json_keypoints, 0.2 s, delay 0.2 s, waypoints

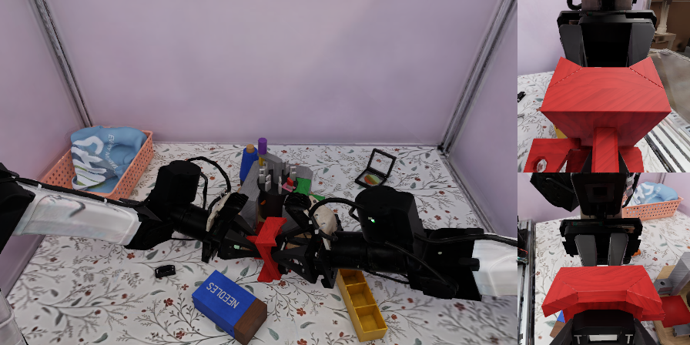R 186 -22 206, 33 87 -37, 93 -36 0, 43. L 201 18 181, -34 -93 -15, -94 34 0, 14. Camera -171 12 679, 76 2 -65, 2 -100 0
{"right": {"points": [146.7, -126.2, 251.0, 156.7, -10.8, 206.4, 215.9, -33.4, 206.2]}, "left": {"points": [241.5, 129.6, 198.8, 185.2, 23.8, 180.9, 217.1, 12.3, 180.9]}}

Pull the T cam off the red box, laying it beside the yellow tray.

{"right": {"points": [142.8, -140.0, 252.1, 172.1, -32.2, 207.2, 190.8, -39.2, 207.0]}, "left": {"points": [241.6, 129.3, 197.0, 191.2, 21.5, 179.1, 209.9, 14.5, 179.1]}}
